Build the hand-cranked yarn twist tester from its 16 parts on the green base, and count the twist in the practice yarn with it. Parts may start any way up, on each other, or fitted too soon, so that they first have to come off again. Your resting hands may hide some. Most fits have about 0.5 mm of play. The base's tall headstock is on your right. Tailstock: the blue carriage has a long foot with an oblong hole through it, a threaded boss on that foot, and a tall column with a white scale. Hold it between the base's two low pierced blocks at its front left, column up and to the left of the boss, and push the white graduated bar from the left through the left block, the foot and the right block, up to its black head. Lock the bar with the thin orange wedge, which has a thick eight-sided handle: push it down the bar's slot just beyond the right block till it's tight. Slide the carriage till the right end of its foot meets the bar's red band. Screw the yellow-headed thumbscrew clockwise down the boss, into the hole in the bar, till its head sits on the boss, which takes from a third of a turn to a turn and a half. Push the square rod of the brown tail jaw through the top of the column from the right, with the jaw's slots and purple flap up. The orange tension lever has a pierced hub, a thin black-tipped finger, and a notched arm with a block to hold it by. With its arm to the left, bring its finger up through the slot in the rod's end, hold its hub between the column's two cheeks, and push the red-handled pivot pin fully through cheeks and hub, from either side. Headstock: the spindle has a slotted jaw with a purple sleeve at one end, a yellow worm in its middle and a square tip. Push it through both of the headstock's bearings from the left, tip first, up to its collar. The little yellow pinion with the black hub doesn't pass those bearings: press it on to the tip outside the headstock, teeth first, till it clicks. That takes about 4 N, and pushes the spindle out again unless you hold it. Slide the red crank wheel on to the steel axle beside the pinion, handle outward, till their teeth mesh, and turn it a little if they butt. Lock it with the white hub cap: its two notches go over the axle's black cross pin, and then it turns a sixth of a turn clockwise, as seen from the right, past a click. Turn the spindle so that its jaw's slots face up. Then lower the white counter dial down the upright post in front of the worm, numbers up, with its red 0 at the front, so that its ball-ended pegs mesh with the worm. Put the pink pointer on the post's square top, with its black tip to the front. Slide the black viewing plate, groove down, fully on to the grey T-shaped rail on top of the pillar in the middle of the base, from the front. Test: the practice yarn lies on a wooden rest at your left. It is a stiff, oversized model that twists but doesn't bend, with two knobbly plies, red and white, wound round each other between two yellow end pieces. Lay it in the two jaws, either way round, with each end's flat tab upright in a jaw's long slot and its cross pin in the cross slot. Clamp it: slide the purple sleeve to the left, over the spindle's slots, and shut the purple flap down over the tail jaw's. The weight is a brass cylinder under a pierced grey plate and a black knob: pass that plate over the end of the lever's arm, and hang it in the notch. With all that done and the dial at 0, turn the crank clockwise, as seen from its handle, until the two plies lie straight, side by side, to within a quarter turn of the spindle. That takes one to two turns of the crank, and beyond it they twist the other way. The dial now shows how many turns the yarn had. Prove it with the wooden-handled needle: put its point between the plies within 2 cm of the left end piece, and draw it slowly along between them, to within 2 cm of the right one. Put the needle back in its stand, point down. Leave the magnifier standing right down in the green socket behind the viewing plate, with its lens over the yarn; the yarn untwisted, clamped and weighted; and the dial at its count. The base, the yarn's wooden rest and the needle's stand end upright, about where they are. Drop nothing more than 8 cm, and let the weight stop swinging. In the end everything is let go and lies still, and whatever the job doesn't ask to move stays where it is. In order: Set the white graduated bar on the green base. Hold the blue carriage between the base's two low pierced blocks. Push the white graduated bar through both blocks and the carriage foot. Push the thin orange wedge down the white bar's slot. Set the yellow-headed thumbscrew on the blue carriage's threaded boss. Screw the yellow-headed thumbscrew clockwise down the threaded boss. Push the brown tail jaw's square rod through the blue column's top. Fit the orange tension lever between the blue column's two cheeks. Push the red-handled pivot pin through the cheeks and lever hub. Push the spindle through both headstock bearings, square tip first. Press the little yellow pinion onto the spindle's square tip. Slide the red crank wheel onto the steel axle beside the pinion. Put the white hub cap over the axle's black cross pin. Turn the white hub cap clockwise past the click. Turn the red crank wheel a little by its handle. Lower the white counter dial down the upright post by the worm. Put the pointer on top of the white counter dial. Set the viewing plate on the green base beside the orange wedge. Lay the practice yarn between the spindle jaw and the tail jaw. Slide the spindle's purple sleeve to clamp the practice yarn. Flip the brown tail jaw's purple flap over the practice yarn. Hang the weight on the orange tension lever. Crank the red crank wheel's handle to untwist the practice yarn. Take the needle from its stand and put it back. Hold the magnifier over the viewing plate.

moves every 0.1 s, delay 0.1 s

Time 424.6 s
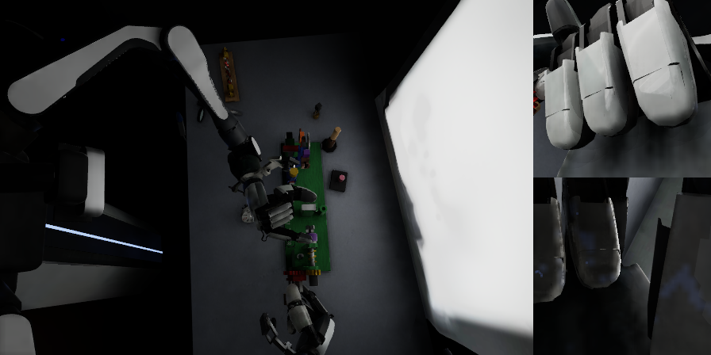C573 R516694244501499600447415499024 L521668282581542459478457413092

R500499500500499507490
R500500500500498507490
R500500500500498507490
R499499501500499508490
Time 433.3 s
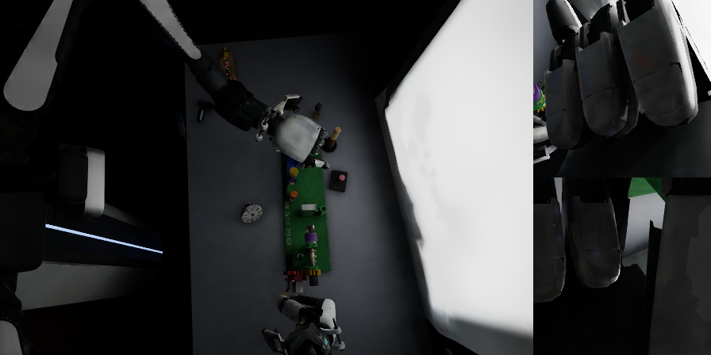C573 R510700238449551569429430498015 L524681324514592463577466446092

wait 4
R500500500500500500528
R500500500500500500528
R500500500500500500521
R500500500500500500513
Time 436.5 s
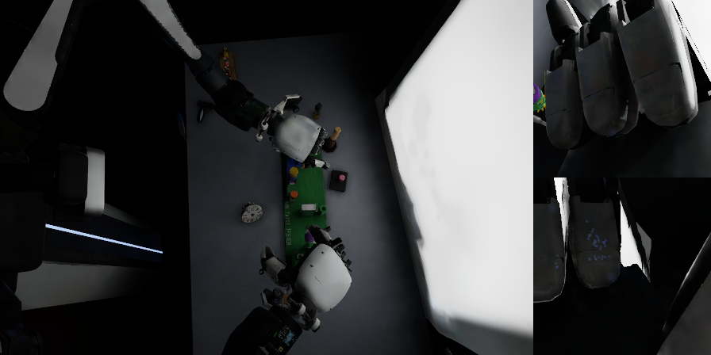C573 R510652270467548581410510457080 L524681324514592463577466446092

R468536547498501488500
R470559530493501498500
R472568519491501504500
R476572506489501507500
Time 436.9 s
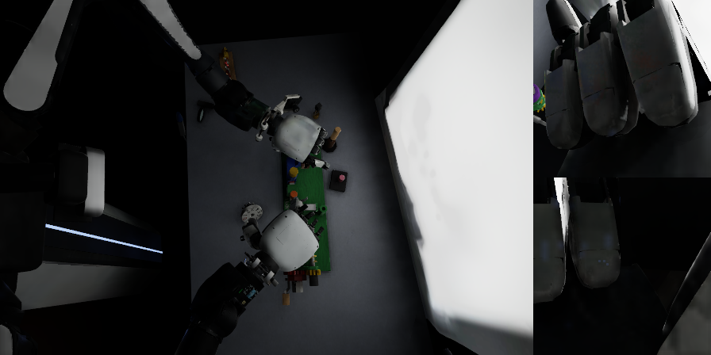C573 R501664284477556579412522459080 L524681324514592463577466446092

R478571500490501508500
R478571495489501508500
R477571491488501508500
R482545495493500506500
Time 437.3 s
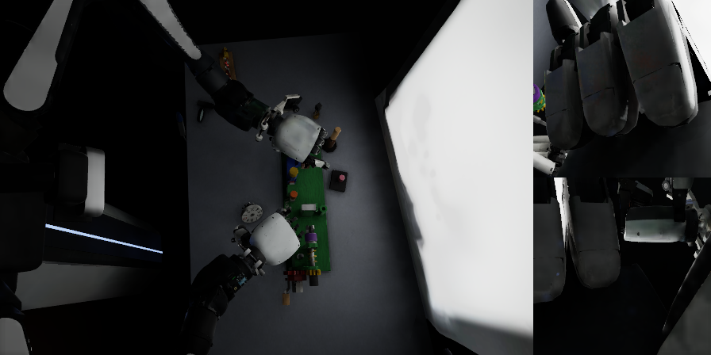C573 R495689283474565571409509459080 L524681324514592463577466446092

R490520500498499504500
R497505502
R501502500
hold
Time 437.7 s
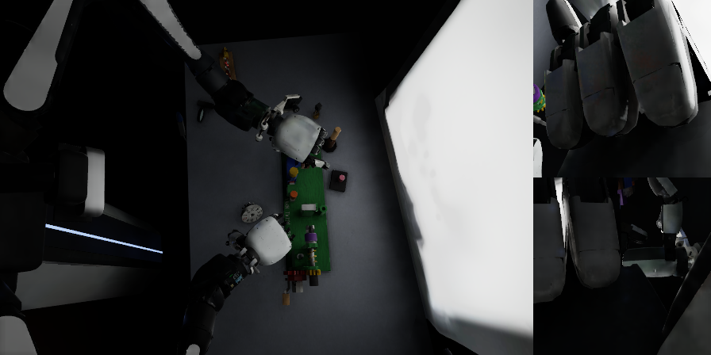C573 R491698282470567568409503458080 L524681324514592463577466446092

hold
hold
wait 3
R498506510500500500505
R497511518500500500505
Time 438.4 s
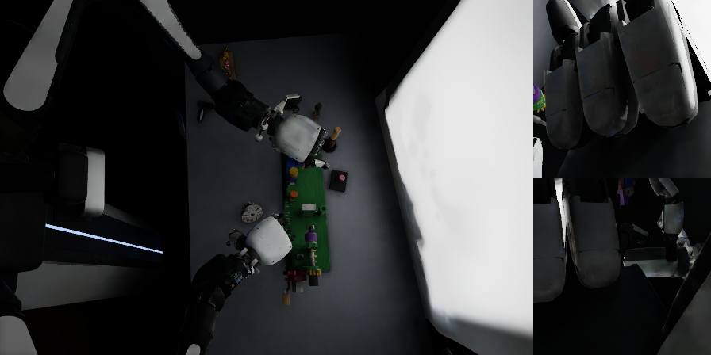C573 R491698282471567568409503458080 L524681324514592463577466446092

R494512522500499500505
R493508517500499501505
R494508512
R497509508
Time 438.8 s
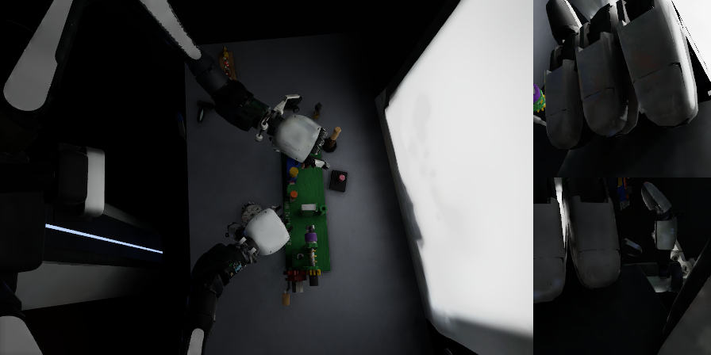C573 R490702287471567568409503458082 L524681324514592463577466446092

R498510506
R496510505
R496508504
R497508503
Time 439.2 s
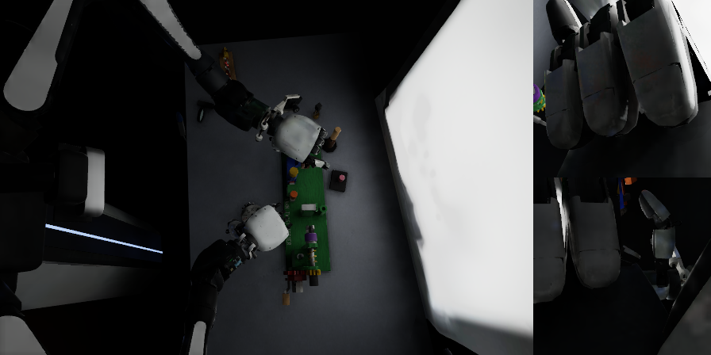C573 R490705290471567568409503459082 L524681324514592463577466446092

R498508503
R497509504
R497507503
R497504502
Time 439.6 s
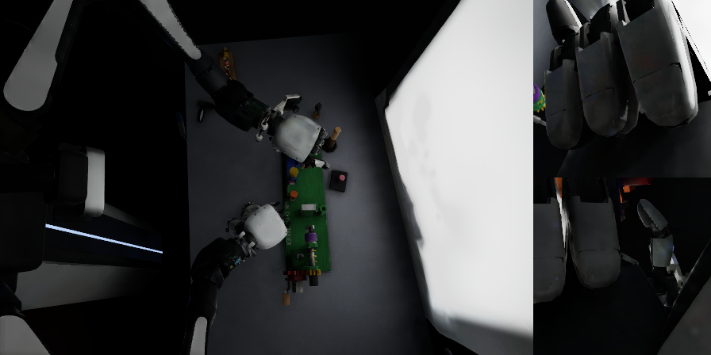C573 R489707291471567568409503458082 L524681324514592463577466446092

hold
hold
hold
hold
R500500499500500500460
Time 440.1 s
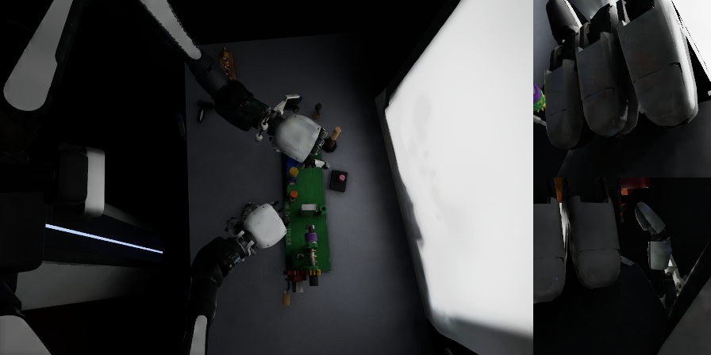C573 R489708291471567568409503458082 L524681324514592463577466446092

R500500500500500500460
R500500500500500500460
R500500500500500500460
R500500500500500500460
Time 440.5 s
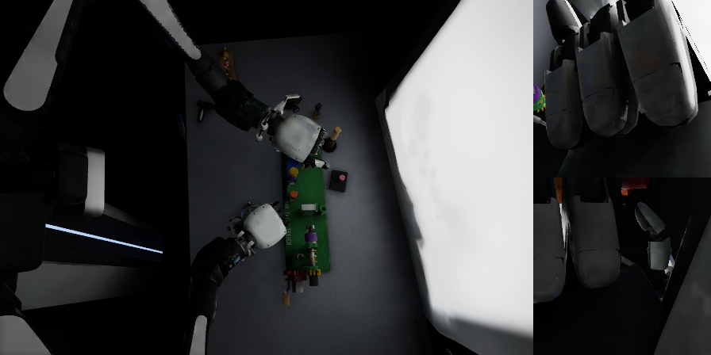C573 R489708291471567568409503458058 L524681324514592463577466446092

R500500500500500500460
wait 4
R500487500 L511477495498500497500
R500474500 L523454489497499493500
R498455504503495498490 L532440487498499493500
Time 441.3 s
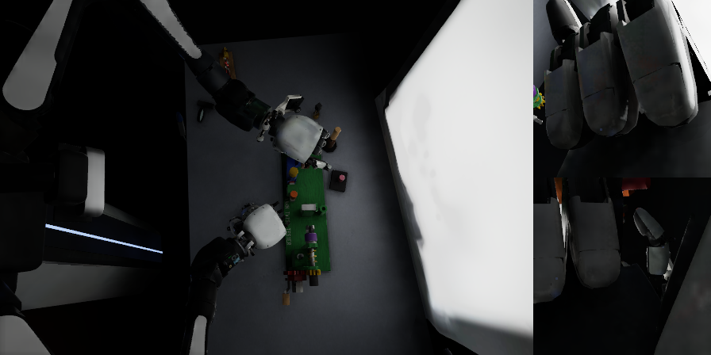C573 R488707291470567568409501459058 L526677322515591462576465445092

R497441508506491496490 L532440489499499496500
R484444518507482496490 L531445484505506503500
R472451528508474498490 L531447477509512509500
R460463527505470500490 L519462469512520512500
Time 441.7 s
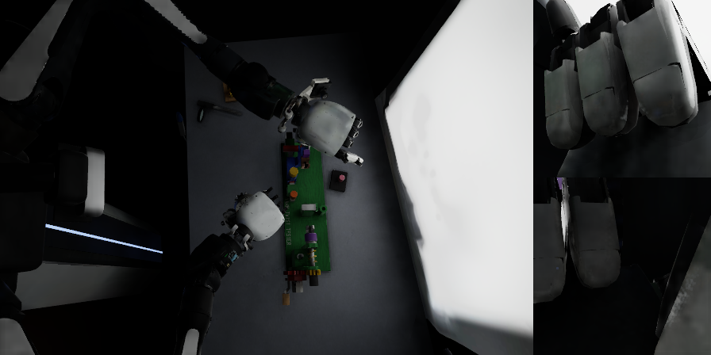C573 R484689296461564566418508443058 L538655317515592465573466441092

R456473521501468500490 L507475463512525513500
R458485508495468500490 L492514464509523519500
R463494499489470498490 L488541473512519518500
R475503486483474496490 L490536486508511512500
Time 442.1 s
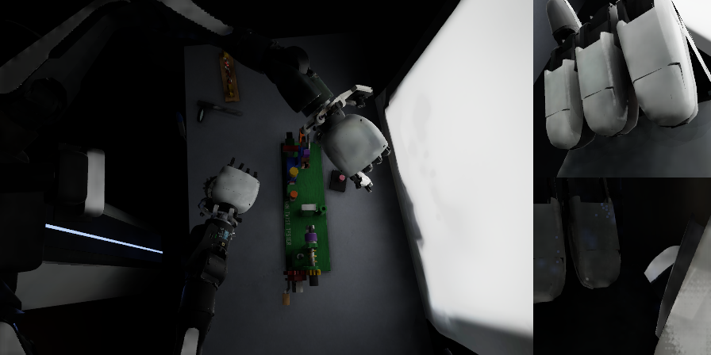C573 R466681302436565541450506414058 L540650306490598480556489418092

R485508479479477495490 L496516494503504505500
R503512470474486492490 L501500498
R516512466471491489490 L502499501
R529506464472498487490 L502499501
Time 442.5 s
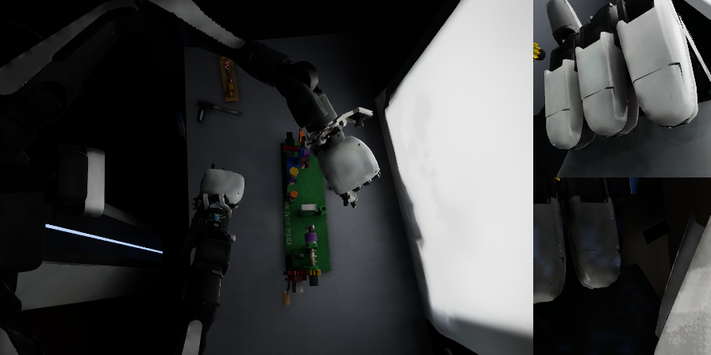C573 R463686291436577501474479406058 L538657303481597487550498414092

R538501464473504486490 L501500502
R544494465475509484490
R547488467477513482490
R546481470481517481490
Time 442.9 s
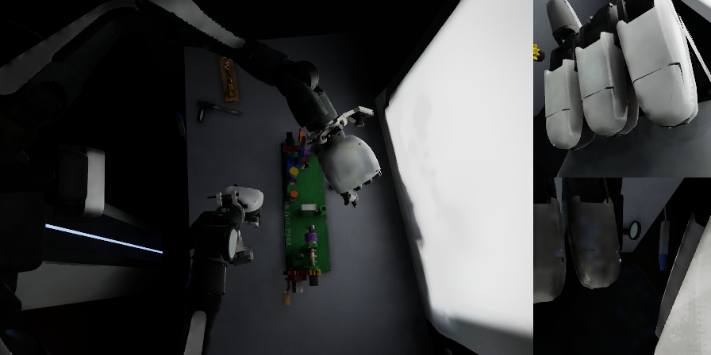C573 R478687276452584474460453421058 L538657303482597486551498414092

R544477473484519481490
R542472476487520481490
R540470478489522481490
R536467482493523480490
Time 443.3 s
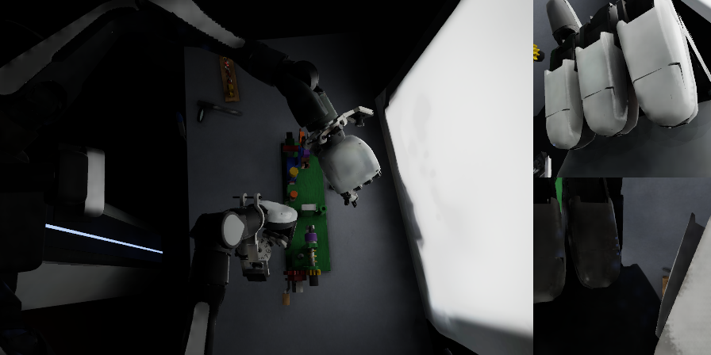C573 R496678265467589467429454447058 L539657303482597486551498414092

R533466484495523479490
R529466488498523479490
R526467490499523479490
R523473499501521479490
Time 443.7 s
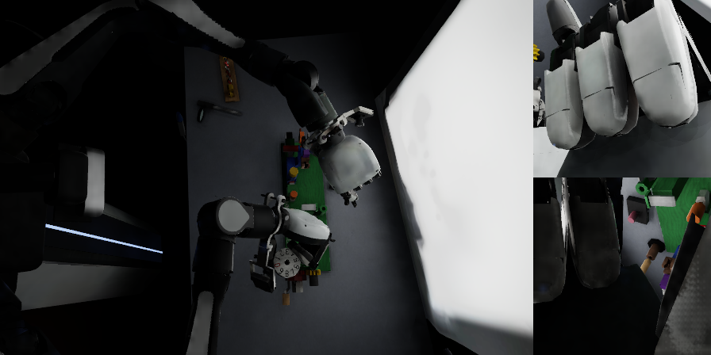C573 R510666258485594470405478478058 L539657303482597486551498414092

R522480506503519480490
R512503515502510489490
R505523520500502497490
R499523514
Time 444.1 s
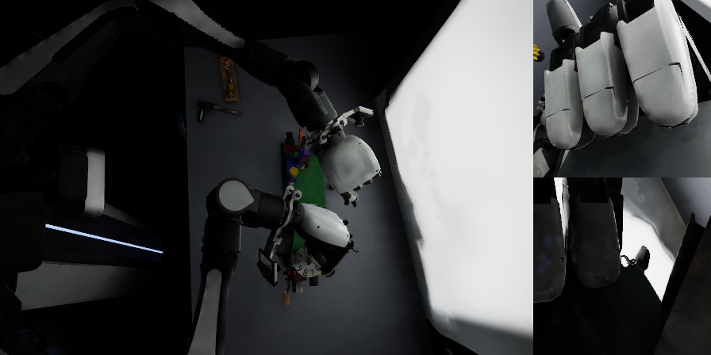C573 R519660259502597475400502499058 L539657303482597486551498414092

R498511507
R500501502
hold
hold
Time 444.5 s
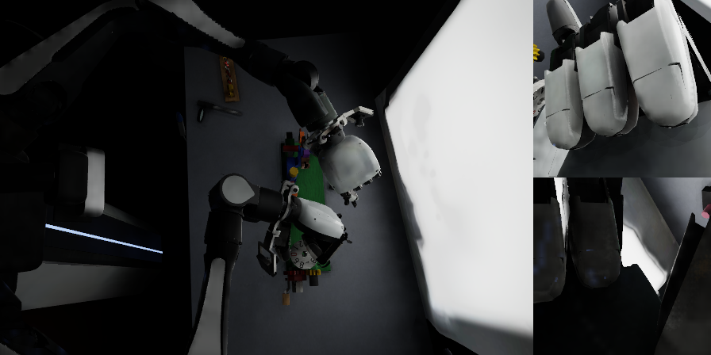C573 R518665262500597474400499497058 L539657303482597486551498414092

hold
R500500499500498497490
R501501499501497495490
R499505499500497497490
R497509498
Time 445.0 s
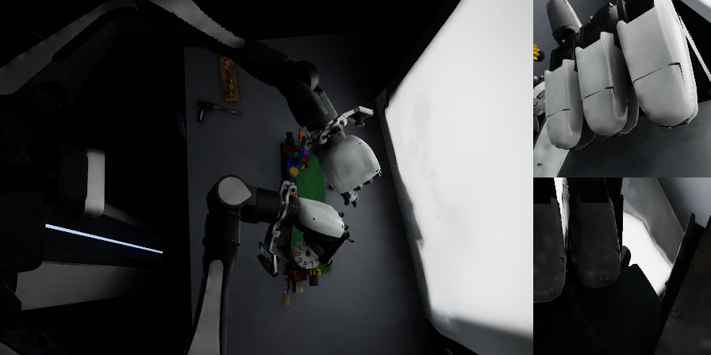C573 R519664262506597475400505496058 L539657303482597486551498414092

R497507499
R499503500
hold
hold
